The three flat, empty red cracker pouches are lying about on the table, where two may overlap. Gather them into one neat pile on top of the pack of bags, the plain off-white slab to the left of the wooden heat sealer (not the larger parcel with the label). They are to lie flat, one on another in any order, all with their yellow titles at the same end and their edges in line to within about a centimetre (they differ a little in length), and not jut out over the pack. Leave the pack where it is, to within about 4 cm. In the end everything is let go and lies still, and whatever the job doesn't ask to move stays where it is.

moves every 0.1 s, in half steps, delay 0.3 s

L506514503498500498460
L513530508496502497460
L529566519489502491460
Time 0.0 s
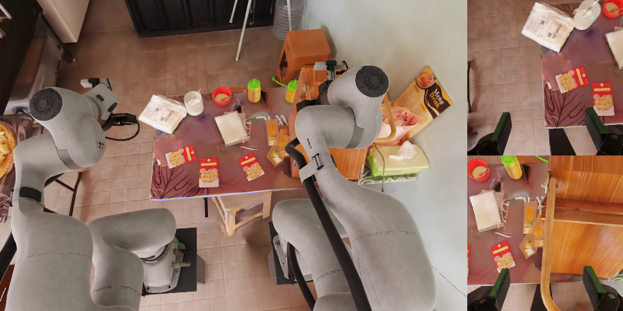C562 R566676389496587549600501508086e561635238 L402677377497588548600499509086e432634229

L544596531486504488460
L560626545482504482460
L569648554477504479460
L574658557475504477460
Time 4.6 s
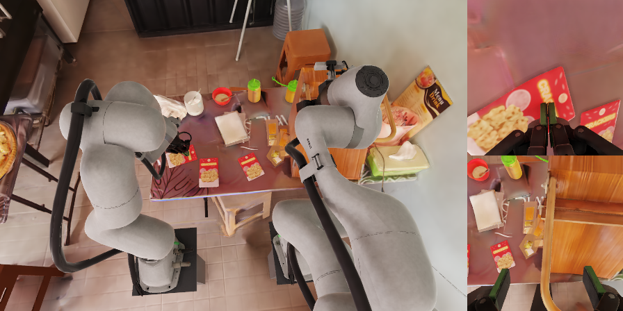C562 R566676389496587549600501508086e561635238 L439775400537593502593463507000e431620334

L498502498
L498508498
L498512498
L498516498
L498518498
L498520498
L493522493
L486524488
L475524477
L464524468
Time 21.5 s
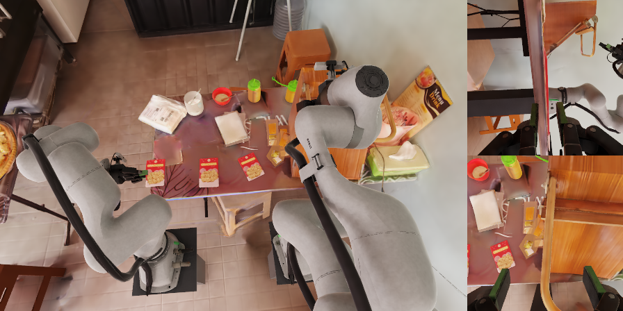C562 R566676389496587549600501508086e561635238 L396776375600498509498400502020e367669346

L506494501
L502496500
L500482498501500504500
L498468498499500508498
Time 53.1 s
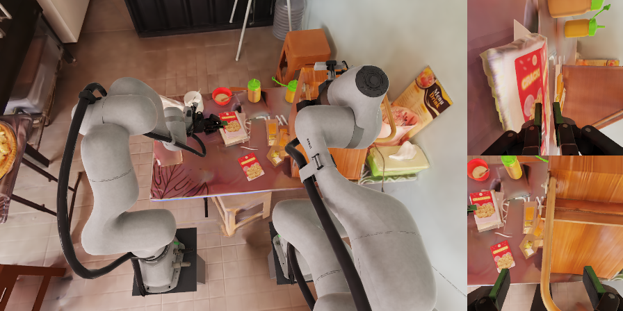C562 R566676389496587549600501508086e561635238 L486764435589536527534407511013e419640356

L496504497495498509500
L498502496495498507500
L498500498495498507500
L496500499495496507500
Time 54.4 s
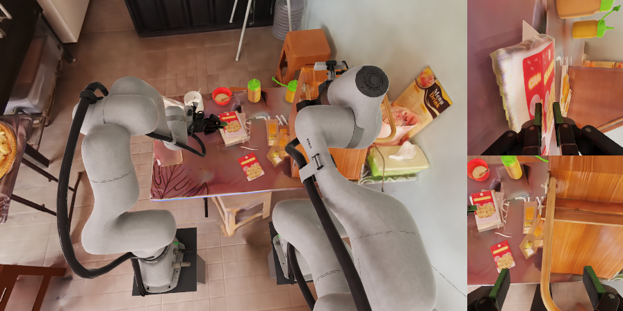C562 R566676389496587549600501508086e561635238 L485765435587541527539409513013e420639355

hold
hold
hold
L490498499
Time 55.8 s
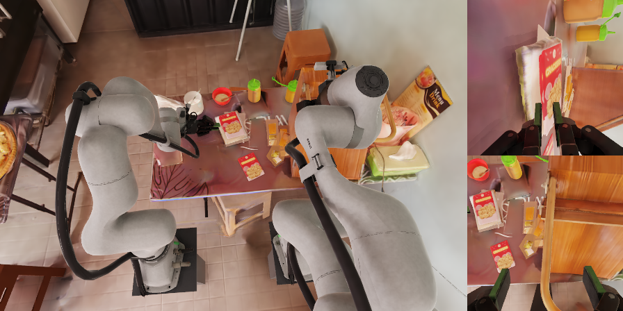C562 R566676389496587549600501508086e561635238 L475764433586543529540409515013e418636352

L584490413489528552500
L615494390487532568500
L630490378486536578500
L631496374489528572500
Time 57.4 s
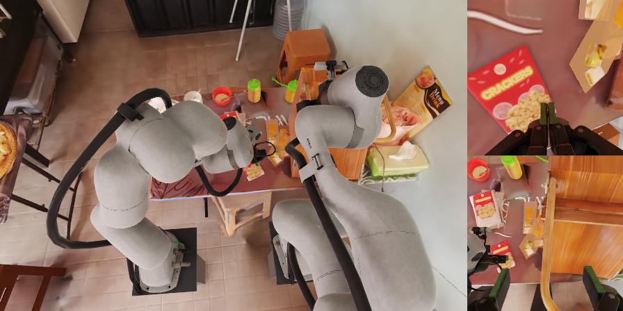C562 R566676389496587549600501508086e561635238 L522768383535594502593465508000e454622326

L516516514
L516512514
L514512512
L511514511
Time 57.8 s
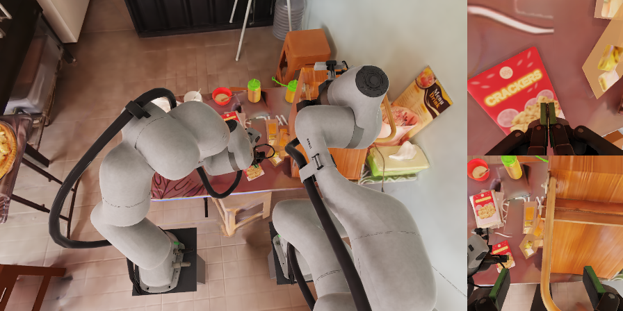C562 R566676389496587549600501508086e561635238 L522772383534594502594466509000e456624329

L509512507
L504508503
L504502499
hold
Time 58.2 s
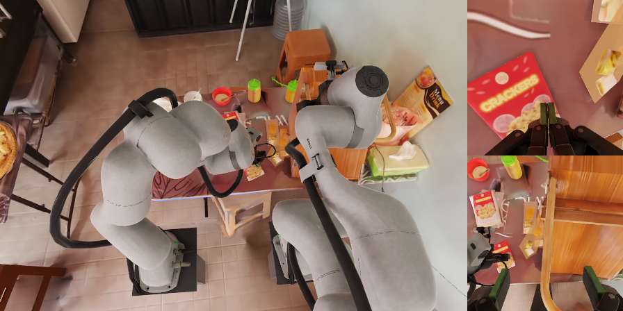C562 R566676389496587549600501508086e561635238 L523773384534594502594466509000e457625330

L500496498
L498496498
L498496498
L498496498
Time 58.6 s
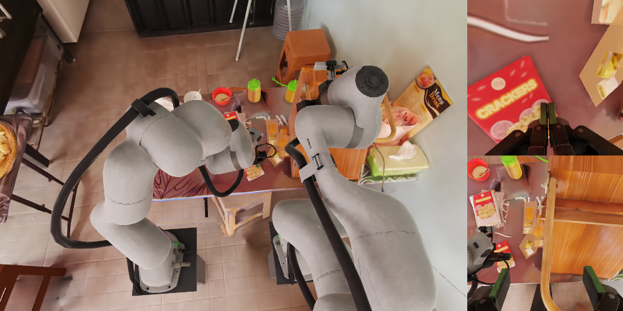C562 R566676389496587549600501508086e561635238 L524774385534594502594466508000e457626331

L498496498
L498496498
L498496498
L498496498
L498496498
L498496498
L498498496
L498498496
L496500497
L498500496
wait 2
L500506498
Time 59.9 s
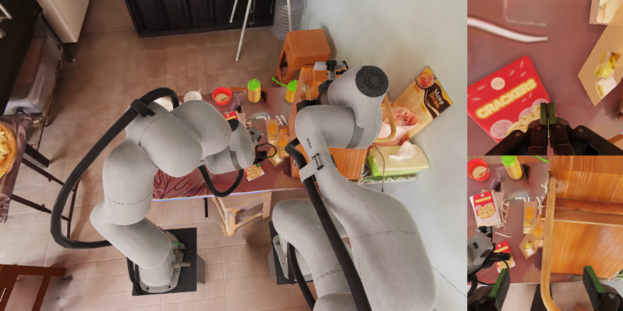C562 R566676389496587549600501508086e561635238 L524773385534594502594466507000e457626331

L500516500
L500526500
L502536502
L502536504
L505536505
L496536502
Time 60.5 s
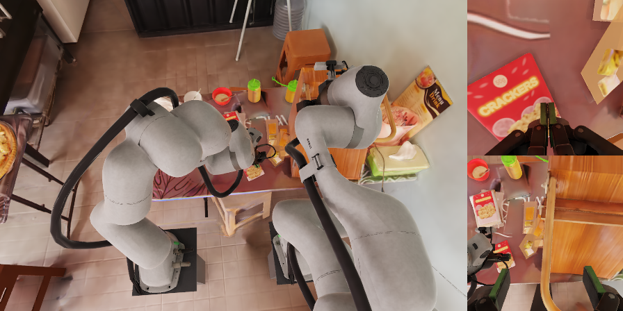C562 R566676389496587549600501508086e561635238 L523774384534594502594466507000e457626331

L486538502
L470540500
L451540498
L427542493
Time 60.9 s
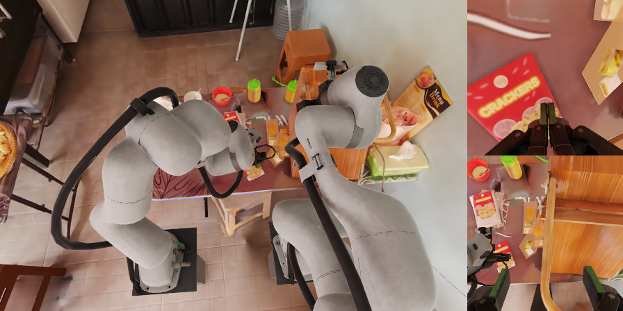C562 R566676389496587549600501508086e561635238 L523774384535594502594465506000e456626332

L406542488
L387542482
L376538478497500506500
L396536475497500506500
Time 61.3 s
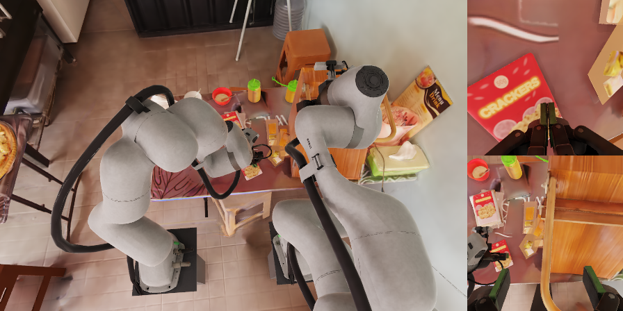C562 R566676389496587549600501508086e561635238 L519774385536593503593463507000e453626333

L395536471497500506500
L395532469497500506500
L412534471495500505500
L395536467495500505500e454502520
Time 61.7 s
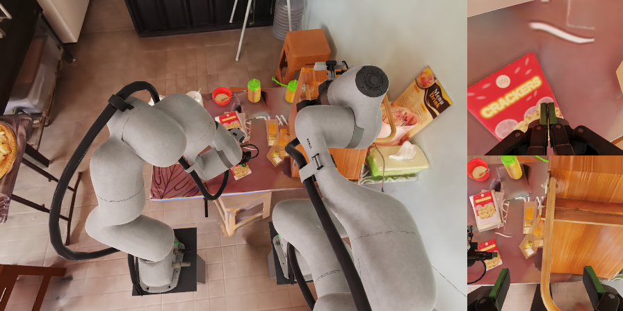C562 R566676389496587549600501508086e561635238 L506774385536593504593463506000e447624334

L371536466495500505500e442498520
L389532470495500505500
L395532469495500505500
L401528464492500503500
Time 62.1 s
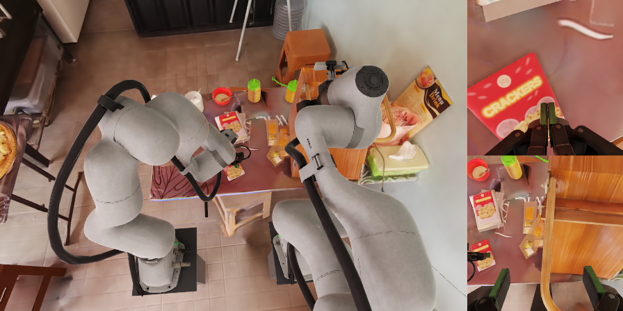C562 R566676389496587549600501508086e561635238 L497774384536593505593464506000e443622334

L410532461492500503500e470498506
L386532462492500501500
L386532460492500501500e460496505
L394532461492500499500
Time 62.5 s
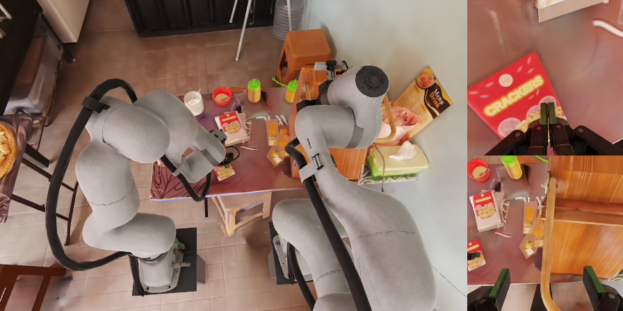C562 R566676389496587549600501508086e561635238 L486774384534594505594465506000e437620333

L396526459492500499500
L385530454490500497500e462496501
L384530458490498497500
L375532456490498497500e458498503
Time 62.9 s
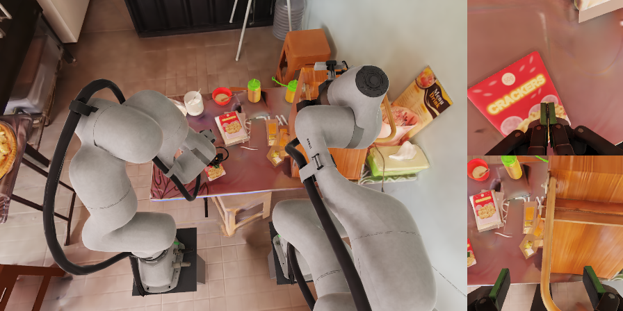C562 R566676389496587549600501508086e561635238 L476774383533594506594466505000e433618331

L351532457489498495500
L367534455489498495500e456498504
L368536459489496495500
L359534454489496495500e454500504
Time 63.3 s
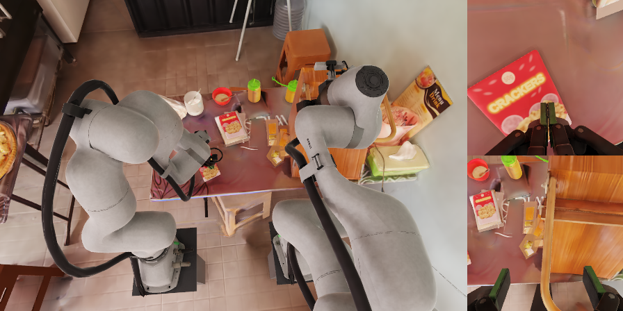C562 R566676389496587549600501508086e561635238 L469774383532594506594467504000e431617330

L361536457489494493500
L355538456489496493500e451502508
L360538460489494493500
L370538458489494493500e457506514
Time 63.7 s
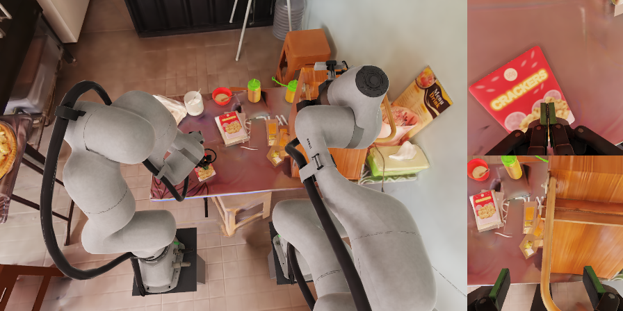C562 R566676389496587549600501508086e561635238 L463774382532595506595468503000e429616328

L342540460489494493500
L355532458489496495500e453504508
L376528458489498493500e461504507
L350536451489498493500e451506510
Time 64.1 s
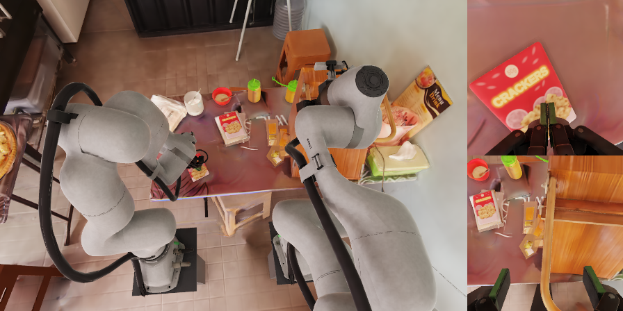C562 R566676389496587549600501508086e561635238 L453775381532595506595468504000e427615327

L347540455489496493500e448510517
L366530459491496493500
L387536456491500493500e456512520
L360536460491498493500
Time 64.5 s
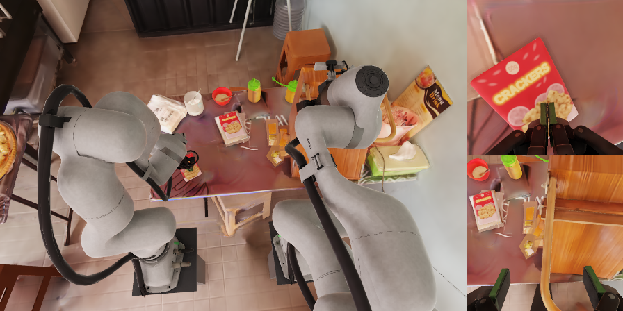C562 R566676389496587549600501508086e561635238 L444775380532595506595468505000e424615325

L374538462492498497500
L413538465492502497500e459518529
L401538466492502497500
L411540467494502497500e456520534
